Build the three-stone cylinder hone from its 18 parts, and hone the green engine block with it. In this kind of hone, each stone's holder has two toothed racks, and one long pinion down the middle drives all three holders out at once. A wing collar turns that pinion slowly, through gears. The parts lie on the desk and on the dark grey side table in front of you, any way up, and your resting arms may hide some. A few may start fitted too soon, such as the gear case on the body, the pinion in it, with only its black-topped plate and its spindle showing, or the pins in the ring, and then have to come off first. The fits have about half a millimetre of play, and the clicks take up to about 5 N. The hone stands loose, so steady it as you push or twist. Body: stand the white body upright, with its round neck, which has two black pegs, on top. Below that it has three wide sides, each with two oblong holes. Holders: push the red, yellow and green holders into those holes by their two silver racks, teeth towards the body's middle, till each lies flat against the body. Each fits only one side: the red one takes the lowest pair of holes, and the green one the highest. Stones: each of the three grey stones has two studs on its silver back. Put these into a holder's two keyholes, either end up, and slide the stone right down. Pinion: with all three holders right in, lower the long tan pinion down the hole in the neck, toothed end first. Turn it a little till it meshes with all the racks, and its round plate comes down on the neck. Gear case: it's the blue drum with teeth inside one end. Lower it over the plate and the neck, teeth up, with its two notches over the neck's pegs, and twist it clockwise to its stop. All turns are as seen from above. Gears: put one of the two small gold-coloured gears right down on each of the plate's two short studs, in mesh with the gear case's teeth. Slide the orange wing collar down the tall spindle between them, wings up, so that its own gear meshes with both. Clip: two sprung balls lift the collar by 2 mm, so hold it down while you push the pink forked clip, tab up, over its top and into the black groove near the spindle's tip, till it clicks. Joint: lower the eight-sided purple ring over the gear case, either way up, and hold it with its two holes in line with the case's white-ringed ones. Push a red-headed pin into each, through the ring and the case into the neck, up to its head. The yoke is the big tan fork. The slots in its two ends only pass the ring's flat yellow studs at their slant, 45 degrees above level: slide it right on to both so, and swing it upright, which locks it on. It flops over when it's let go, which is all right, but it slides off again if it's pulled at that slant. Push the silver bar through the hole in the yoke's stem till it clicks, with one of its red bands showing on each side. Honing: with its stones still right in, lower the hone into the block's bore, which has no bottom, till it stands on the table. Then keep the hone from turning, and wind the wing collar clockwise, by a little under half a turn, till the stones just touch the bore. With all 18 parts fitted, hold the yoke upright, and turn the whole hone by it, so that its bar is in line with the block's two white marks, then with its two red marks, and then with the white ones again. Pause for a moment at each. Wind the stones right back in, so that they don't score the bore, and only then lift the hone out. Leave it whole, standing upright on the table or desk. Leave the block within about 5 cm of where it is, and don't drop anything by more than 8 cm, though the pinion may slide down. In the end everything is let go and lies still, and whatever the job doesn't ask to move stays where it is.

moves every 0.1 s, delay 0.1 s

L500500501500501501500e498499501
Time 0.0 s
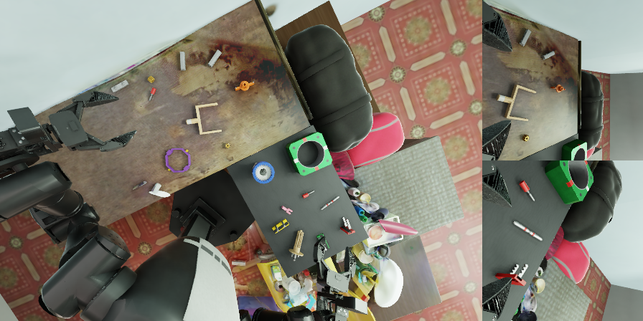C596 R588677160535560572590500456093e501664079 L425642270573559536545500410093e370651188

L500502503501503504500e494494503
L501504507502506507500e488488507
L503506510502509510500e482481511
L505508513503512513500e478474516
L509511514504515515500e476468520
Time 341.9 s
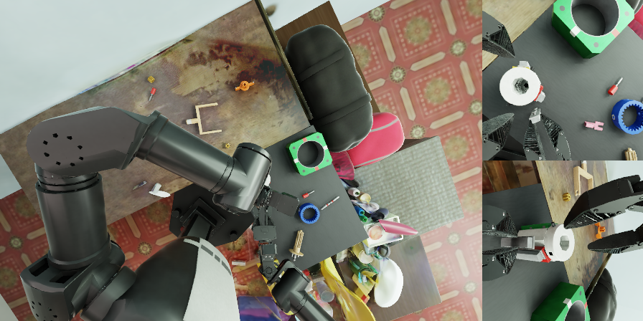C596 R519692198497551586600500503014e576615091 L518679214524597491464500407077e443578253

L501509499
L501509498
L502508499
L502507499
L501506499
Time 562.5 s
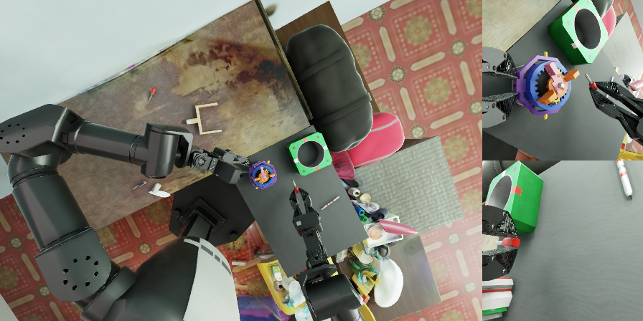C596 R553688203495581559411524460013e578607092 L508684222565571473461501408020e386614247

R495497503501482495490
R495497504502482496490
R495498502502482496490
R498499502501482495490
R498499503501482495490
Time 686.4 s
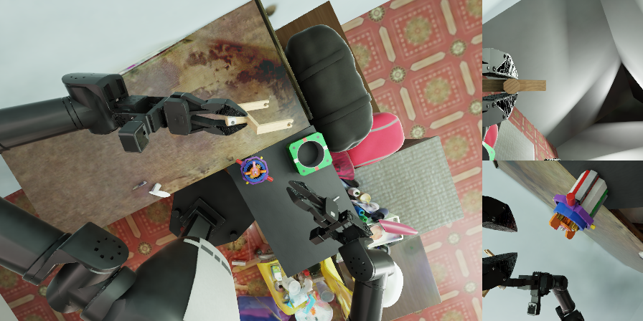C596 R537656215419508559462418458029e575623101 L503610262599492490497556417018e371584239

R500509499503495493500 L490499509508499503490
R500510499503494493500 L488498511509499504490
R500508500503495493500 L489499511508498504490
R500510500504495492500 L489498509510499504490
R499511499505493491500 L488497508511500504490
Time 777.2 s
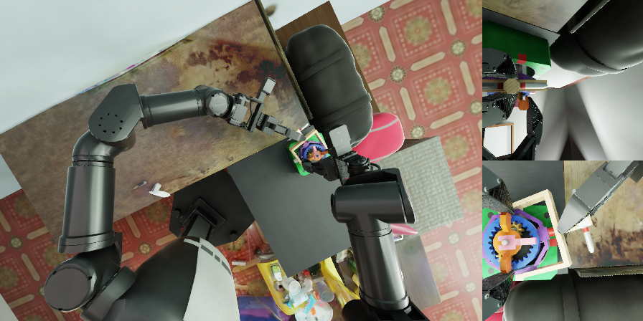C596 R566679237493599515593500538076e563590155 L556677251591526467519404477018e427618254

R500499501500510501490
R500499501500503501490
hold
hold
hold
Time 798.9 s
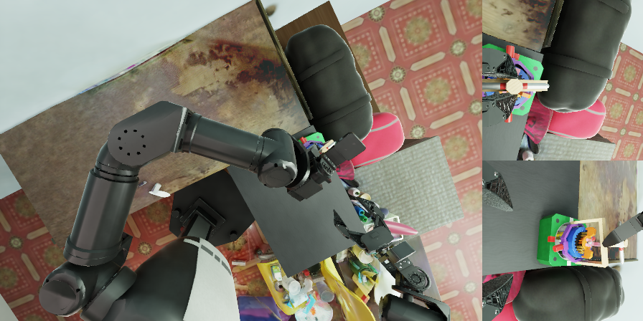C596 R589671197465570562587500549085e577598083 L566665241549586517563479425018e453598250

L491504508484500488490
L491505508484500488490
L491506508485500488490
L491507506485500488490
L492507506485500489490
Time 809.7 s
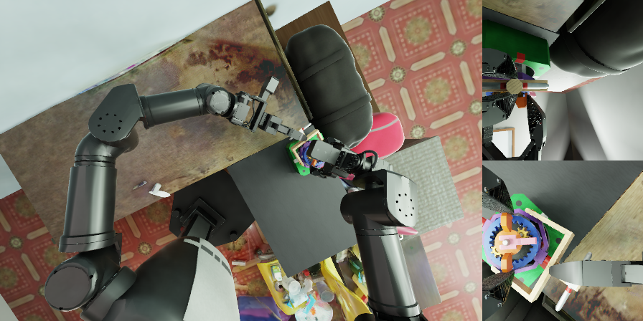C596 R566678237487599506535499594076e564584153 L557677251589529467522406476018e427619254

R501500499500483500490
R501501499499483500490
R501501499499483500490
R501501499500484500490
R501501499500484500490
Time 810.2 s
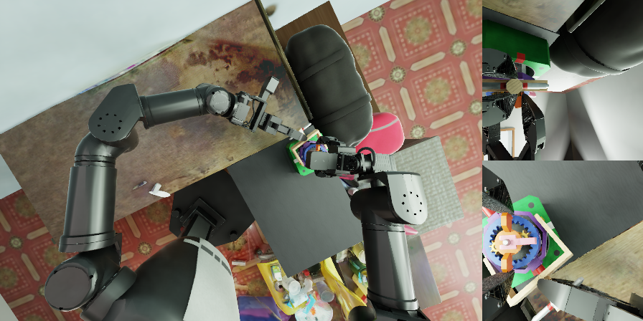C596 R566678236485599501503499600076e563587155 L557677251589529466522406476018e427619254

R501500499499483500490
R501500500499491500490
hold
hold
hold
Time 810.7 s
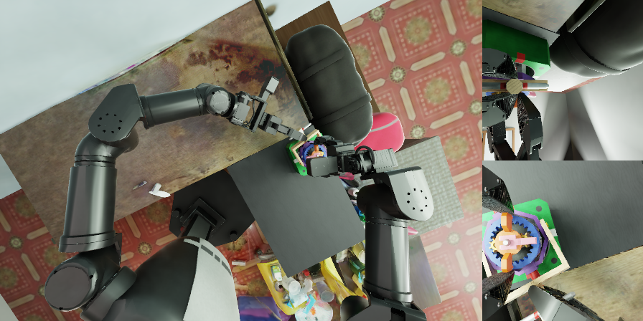C596 R566678236485599498486500599076e561591158 L557677251589529466522406476018e427619254

R500500500500500499514
R500500500500500499510
R500500500500499500508
hold
hold
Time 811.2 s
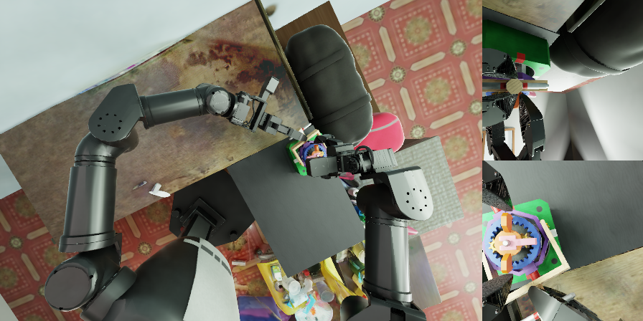C596 R566679236486599498486500599085e561591158 L557677251589529466522406476018e427619254

hold
hold
R499500500500500500506
R499500500500500500506
R500499500500500500505
hold
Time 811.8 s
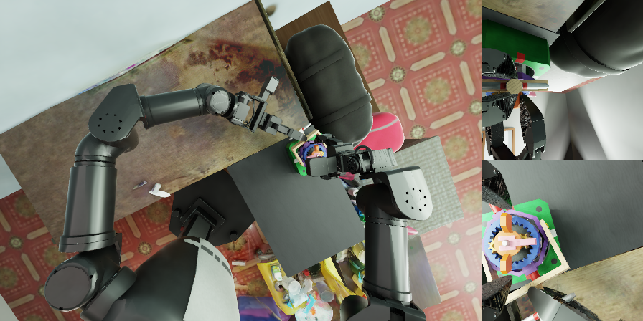C596 R566679236486599498486500599089e561591158 L557677251589529466522406476018e427619254

hold
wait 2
R502500501501500494500
R503501501502500488500
R500500499502499483500
R501500498502499481500
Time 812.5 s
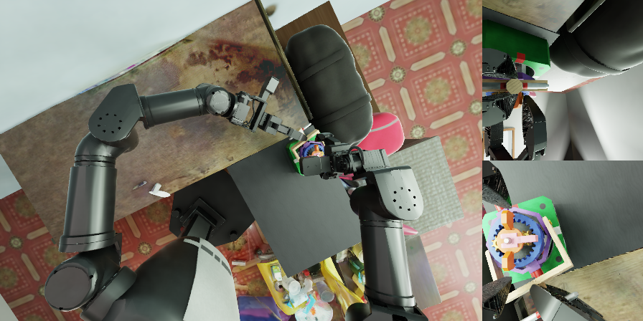C596 R567679237498600500487499599091e561586157 L557677251589529466522406476018e427619254

R500499498502498483500
R500500498502498485500e498490500
R500501498501498491460e501498499
R495502498500498499460
R499501499500500500460
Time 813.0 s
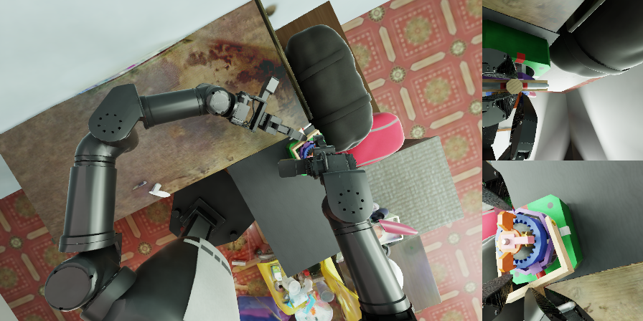C596 R568678237522598504485499599081e560578156 L557677251589529466522406476018e427619254

R499501499500500500460
R499501500500500500460
R500501500500500500460
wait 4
R500501500500493500490
R499501500500485500490
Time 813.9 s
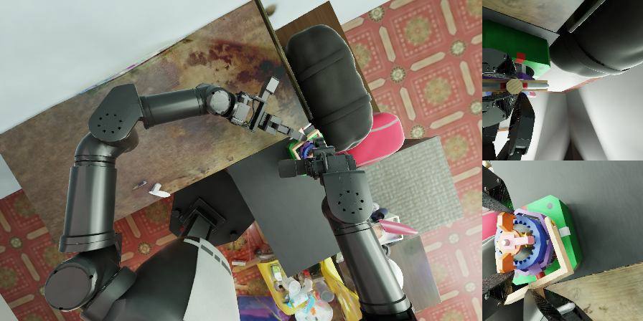C596 R568679236522598504483499599076e561579156 L557677251589529466522406476018e427619254

R500500500500483500490
R501500500499483500490
R501500500499483500490
R501500500500483500490e506505494
R501500500500483500490e507506494
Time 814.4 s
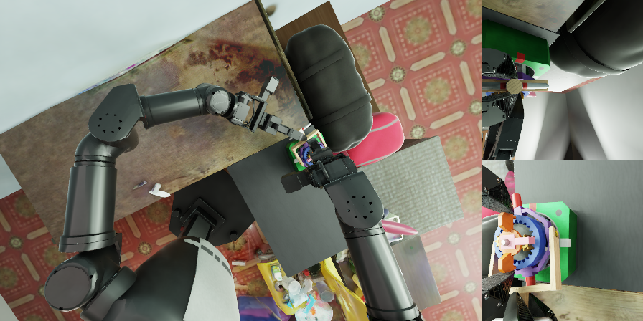C596 R568679237520598510453500588076e562578154 L557677251589529467522406476018e427619254

R500500500500484501490
R500500500500483500490
R501500500500483500490
R501500500500483500490
R501500500500483500490
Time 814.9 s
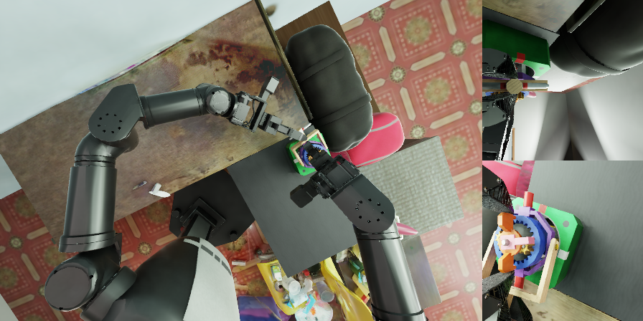C596 R567679237514598517427499569076e563580153 L557677251589529467522406476018e427619254

R501500500500483500490
R501500500500484499490
R501500500499483499490
R500500499499483499490e498506504
R501500500500483500490e499506502
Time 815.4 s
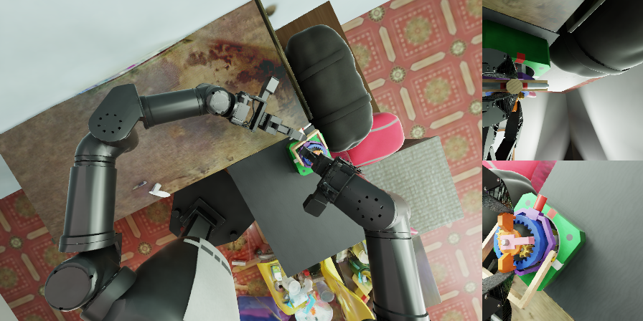C596 R567679237509598520409500542076e562579155 L557677251589530467522406476018e427619254

R499500500500483501490
R500500500500484500490
R500500500500483499490
R501500499500483499490
R500500499499483499490
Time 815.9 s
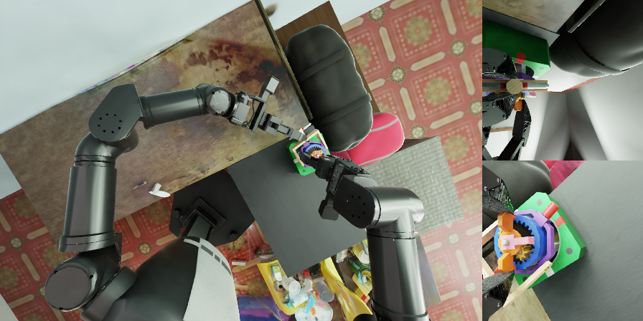C596 R567679238501597523401499511076e561580156 L557677251589530467522406476018e427619254

R500500499499490499490
R501500499500497499490
hold
hold
hold
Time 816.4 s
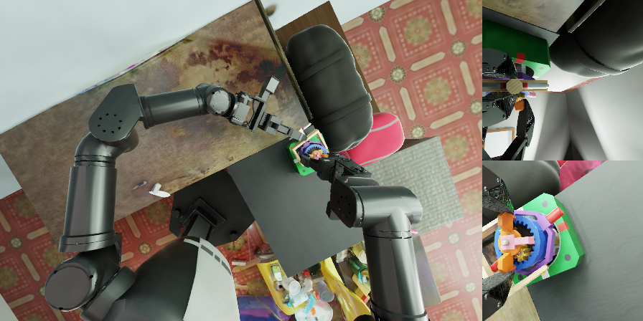C596 R567679238499597523400499499076e560579156 L557677251589530467522406476018e427619254

hold
R501500499499500500514
R501500499499500500510
R501500500500500499508
hold
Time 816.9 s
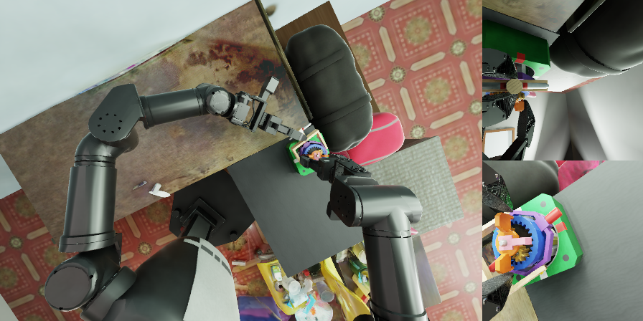C596 R567679237500598522400500499083e560579157 L557677251589530467522406476018e427619254

hold
hold
hold
R500494500
R500490498
R500486497
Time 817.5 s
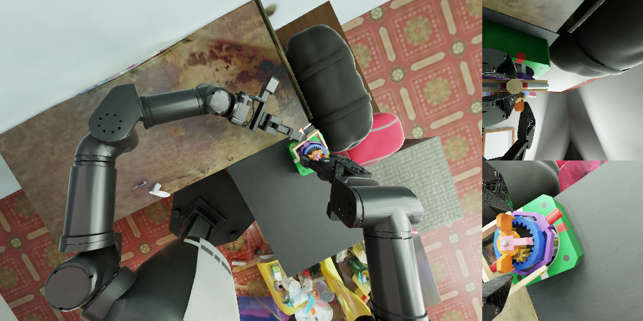C596 R567678237500598522400500499085e560578156 L557677251589530467522406476018e427619254

R501485496500501501500
R503486493501503503500
R505488490501505504500
R508492485502508507500
R509495483503510510500
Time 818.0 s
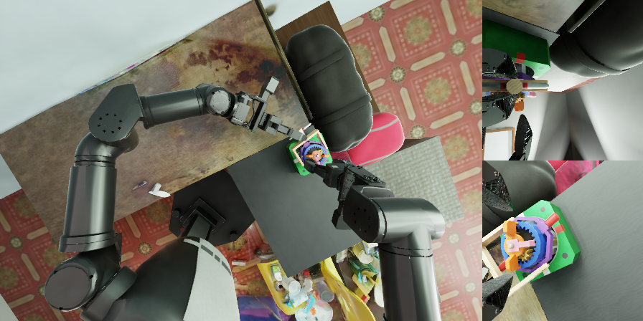C596 R568671234496597523400494505085e564575151 L557677251589530467522406476018e427619254

R513499479503513511500
R512501478503514512500
R512503476503514513500
R513503477503514513500
R512504477503514513500
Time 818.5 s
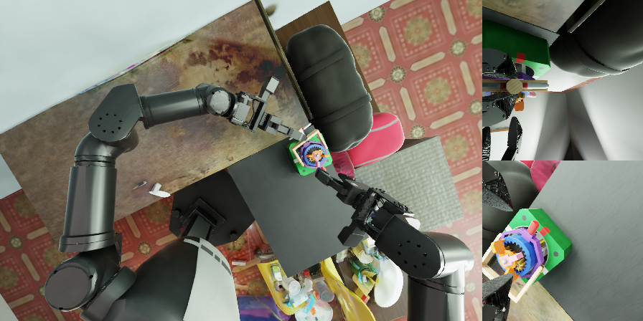C596 R574670223482593532408472527085e573578135 L557677251589530467522406476018e427619254

R512504477503514512500
R513505475502514512500
R512505475502514513500
R512505475503515513500
R512505475503515513500
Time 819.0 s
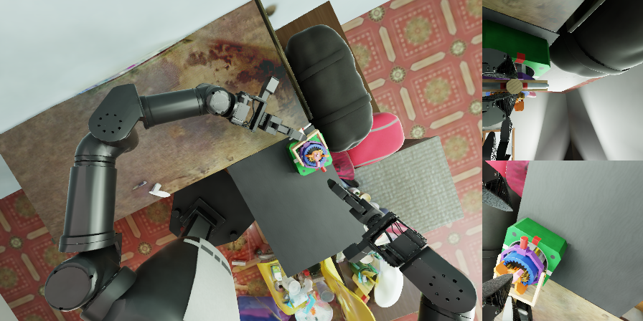C596 R580670213471585545426451546085e579583118 L557677251589530467522406476018e427619254

R512505475502514513500
R511504478502513512500
R508504484501508508500
R506504487501507506500
R506503489501507506500
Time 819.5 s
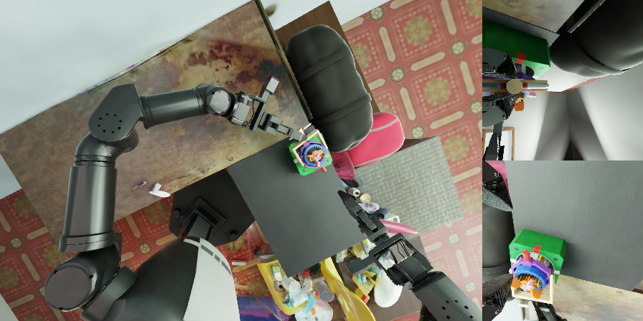C596 R585670203466576555448436556085e581588104 L557677251589530467522406476018e427619254

R506505486500506506500
R504504489501505505500
R505504491501505504500
R502504493500504504500
R501503494500503503500
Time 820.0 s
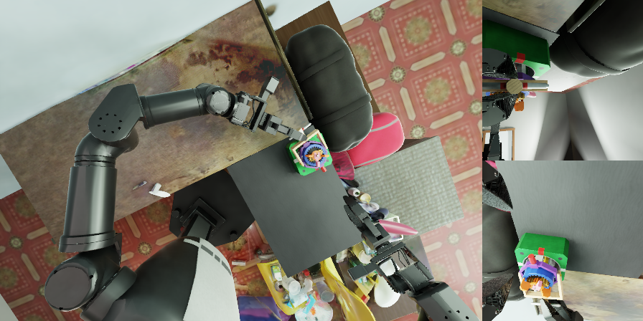C596 R588670199465571561459430559085e580590098 L557677251589530467522406476018e427619254

R503503493500503503500
R503504492500504503500
R502504494500503502500
R500504495
R498503498
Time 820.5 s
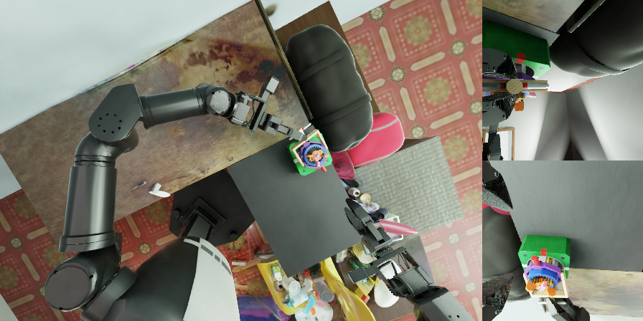C596 R590670197465569563465428560085e580591095 L557677251589530467522406476018e427619254

R498503498
R498503498
R499503498
R499502499
hold
hold
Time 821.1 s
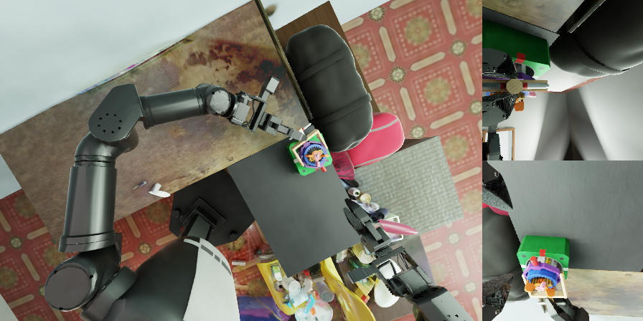C596 R589671197465569563465428560085e580591095 L557677251589530467522406476018e427619254

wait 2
L500500500501500498490
L500499500502500497490
L501495498507499503490
L502490497513500509490
L503486495515501511490
L504486495515500510490
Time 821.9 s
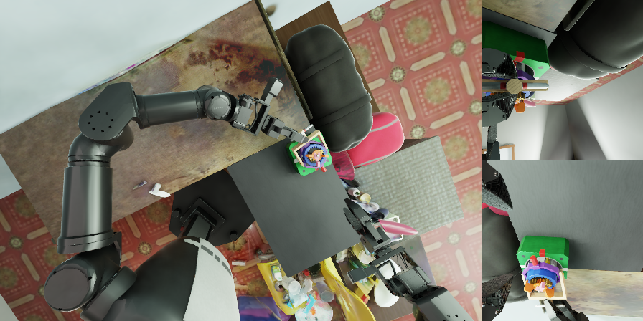C596 R589671197465569563465428560085e580591095 L557675250587540471529411464018e425615255

L504487495515500510490
L504488494515501510490
L506489494515500511490
L507490492515500511490e516477502
L507490491515501510490e520477501
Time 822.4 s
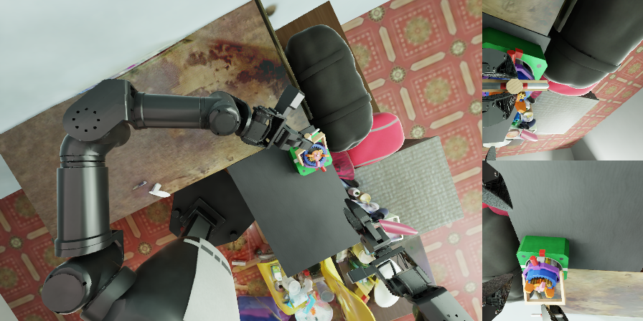C596 R589671197465569563465428560085e580591095 L559670247576563485546431443018e428607257

L507491492515501511490
L507493492514501510490
L507494492512501508490
L506496494510500506490
L506497495509500506490
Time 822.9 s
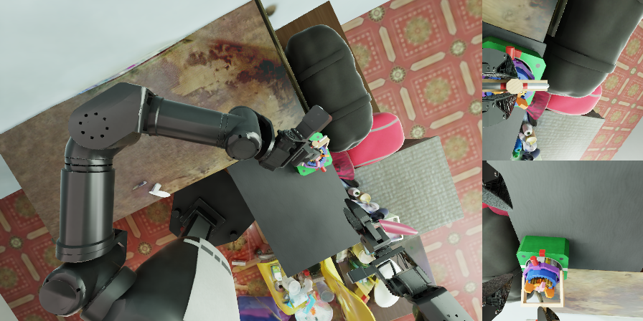C596 R589671197465569563465428560085e580591095 L562666243564577502555456429018e439598256

L505497495508500506490
L505497496508500506490
L505498497507500505490
L504499497506500504490
L504499497506500504490
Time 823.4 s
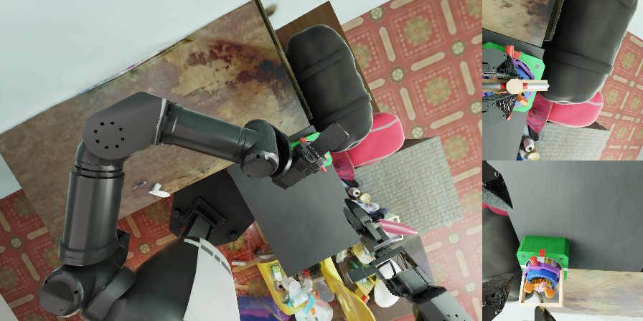C596 R589671197465569563465428560085e580591095 L564665241555582512559472425018e447594253

L504499498506500504490e514489494
L504499498505500503490e513489494
L503499499505500503490
L503499499504500503490
L503499499503500502490
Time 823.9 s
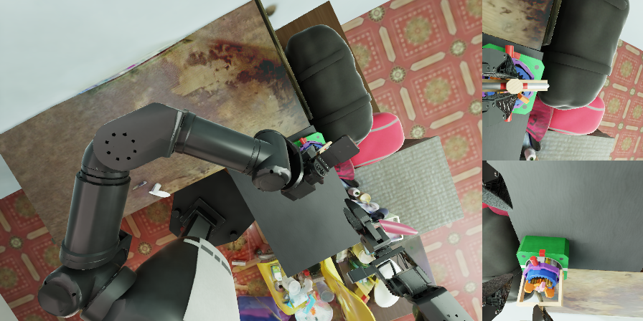C596 R589671197465569563465428560085e580591095 L565665239550585519561482423018e454590250

L502499500503500501490
L502500499503500502490
L503500499504500502490
L503500499504500502490
L502500500503500502490
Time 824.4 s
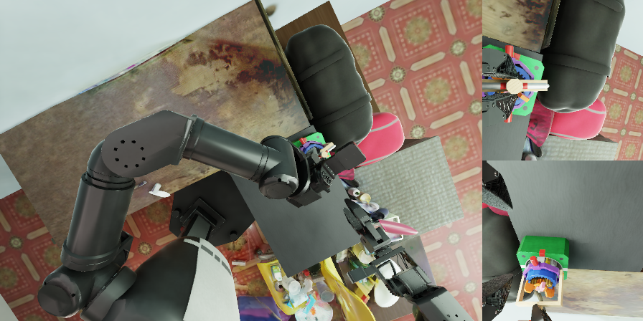C596 R589671197465569563465428560085e580591095 L566665238546585524561489422018e457589248

L502499500503500501490
L502499500503500501490
L502500499503500502490
L503500500503500502490
L503500500503500502490
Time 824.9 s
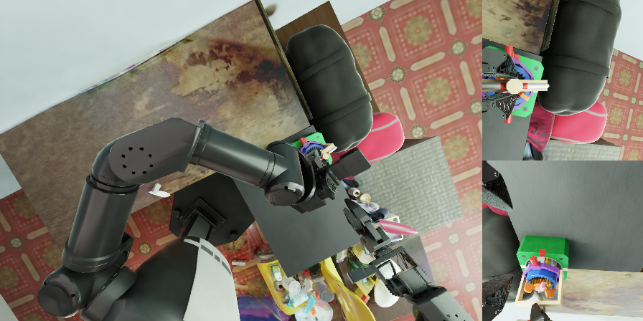C596 R589671197465569563465428560085e580591095 L566665238544586528561494421018e460588246

L502500499503500502490
L502499500
hold
hold
hold
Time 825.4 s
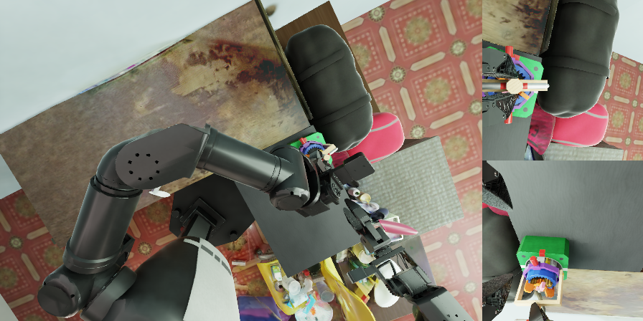C596 R589671197465569563465428560085e580591095 L567664237541586530561498421018e463588245

hold
R503498495 L501498501
R506496490 L501495501
R509494489 L500494501
R510494489 L501492501
R510495489 L501491501
R510496489 L502489502
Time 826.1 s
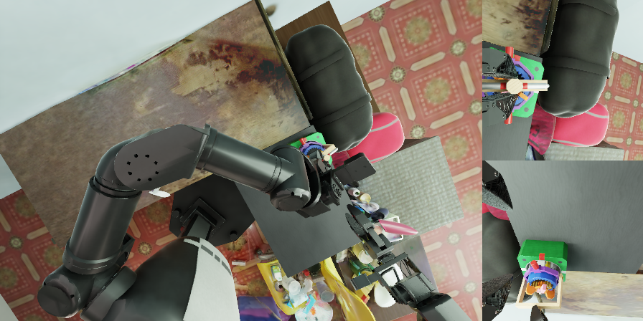C596 R591670191464570562466428561085e580591093 L566664237541586530561498421018e463587245

R510496489 L502488502
R510495488 L502487502
R508495494 L502490503
R507496496 L502487503
R506497494 L502483503
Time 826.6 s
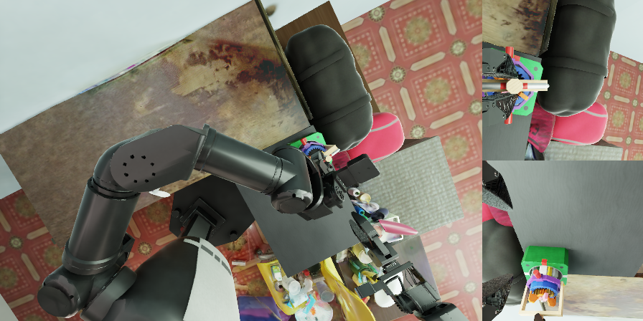C596 R594669186465570562466428561085e579591090 L566661236541586530561499421018e463585245

R508497492 L503479504
R506497495 L503484504e498499501
R504496500 L502485504
R502496502 L501483503
R502497502 L501480503
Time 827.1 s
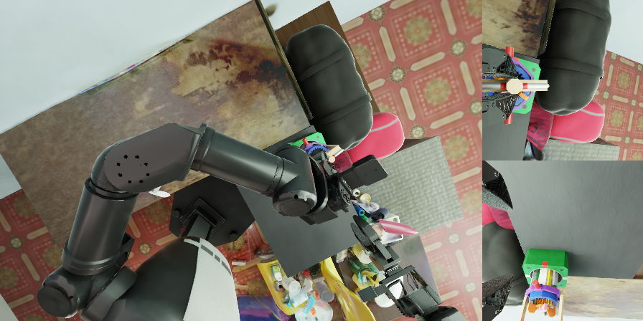C596 R596669183465570562466428561085e579591090 L566655236541586530561499421018e462584245

R502497501 L503483504
R502497501 L502484504
R502498501 L501483503
L502479502
L502484503
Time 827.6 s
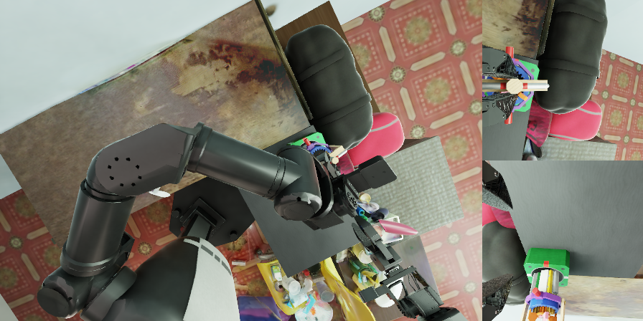C596 R596669183465569563466428560085e579591090 L566649236541586530561499421018e462581244

L499485502
L496484500
L496483500
L494487498
L491490497
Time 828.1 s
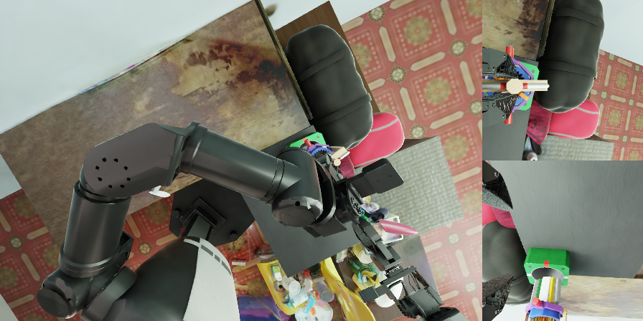C596 R596669183465569563466428560085e579591090 L565644235541586530561499421018e460579245

L489491495
L492491497
L492493497
L490494497
L489495495e489491503
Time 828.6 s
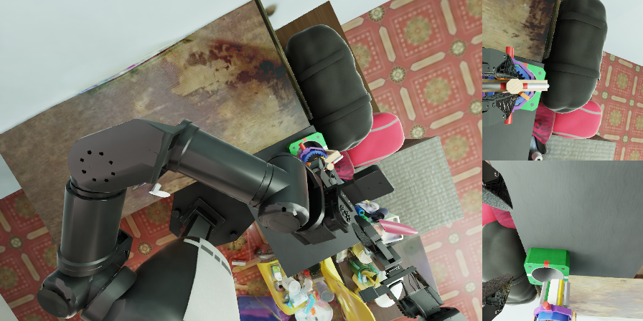C596 R596669183465569563465428560085e579591090 L559642233541586530561499421018e456578247

L489494495e489489502
L491495498
L490497499
L488497497
L488496496
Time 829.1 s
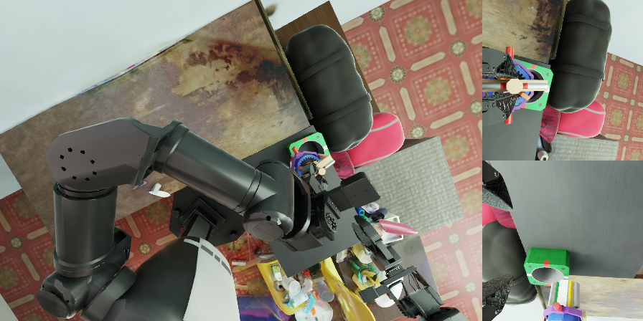C596 R596669183465569563465428560085e579591090 L553642229541586530561498421018e452575248

L488496495
L491495497e492491501
L491495496e492489500
L490495497
L488497496
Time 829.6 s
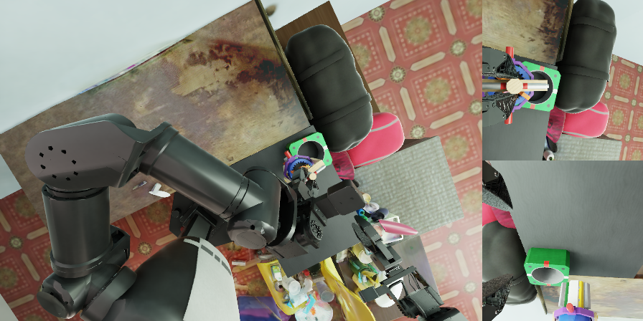C596 R596669183465569563465428560085e579591090 L548642226541586530561498421018e448573249

L488497496
L491497498
L492499498
L491500497e493493500
L489502496e492492500
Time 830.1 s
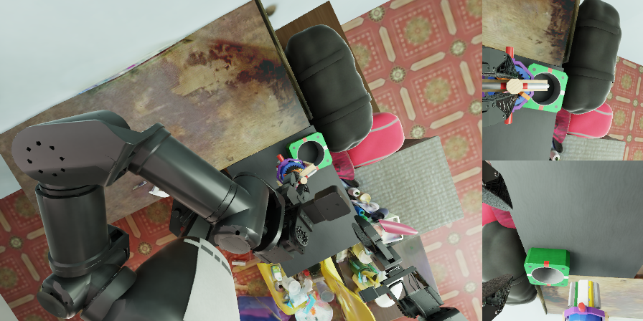C596 R596668183465569563465428560085e579591090 L542643223541586530561498421018e445573251

L489502497
L491505498
L493507498
L493510498
L492511498
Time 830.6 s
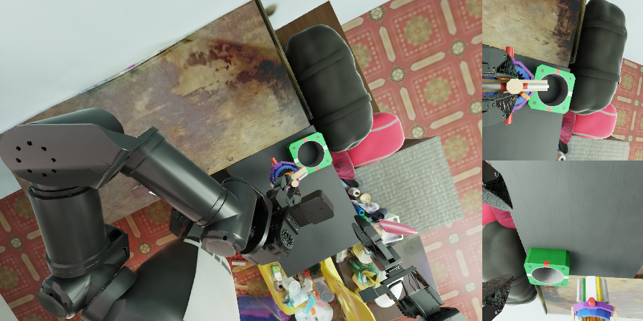C596 R596668183465569563465428560085e579591090 L537646221541586530561498421018e443572251

L495506500e497496500
L496506500e498495499
L498507500
L496511498
L496511498
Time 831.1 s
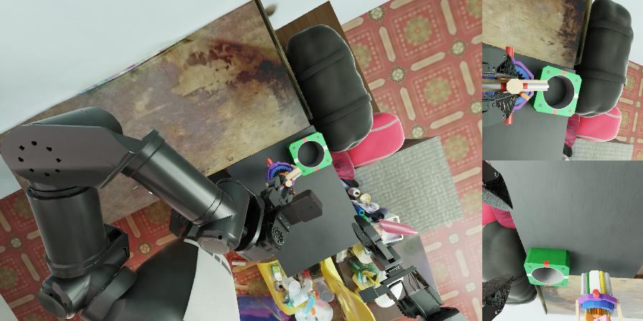C596 R596668183465569563465428560085e579591090 L534651220541586530561498421018e443572251

L497508499
L498507500
L499507500e501496499
L498508500e501495498
L499506500
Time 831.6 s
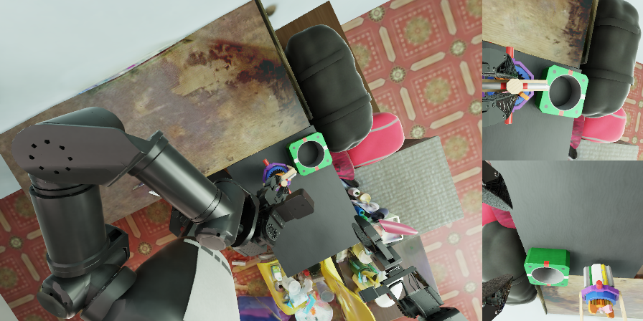C596 R596668183465569563465428560085e579591090 L532657218541586530561498421018e443574252

L500505500
L500504500
L500504500
L501504500
L501504501
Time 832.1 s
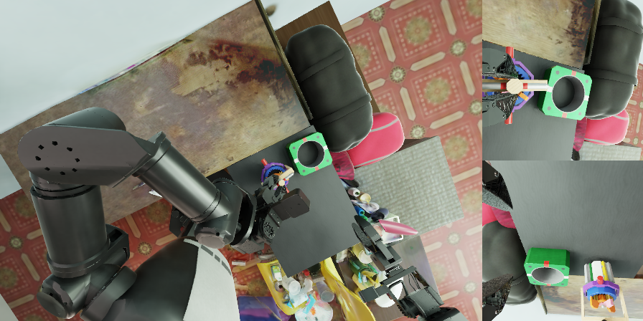C596 R596668183465569563465428560085e579591090 L531660218541586530561499421018e444574251

L501503501
L501502501e502496498
L502502500e502495498
L502501501
L502501501
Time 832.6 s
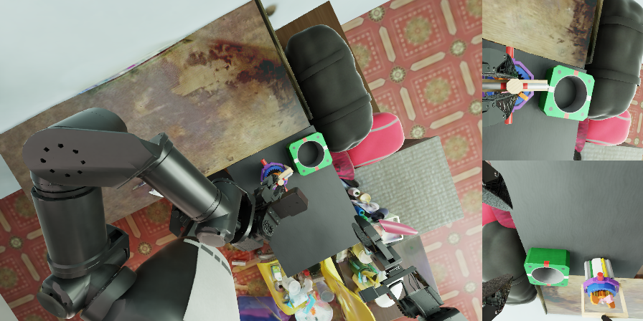C596 R596668183465569563465428560085e579591090 L531662218541586530561498421018e445574251

L502500501
L502500501
L502500501
L502500501
L502501501
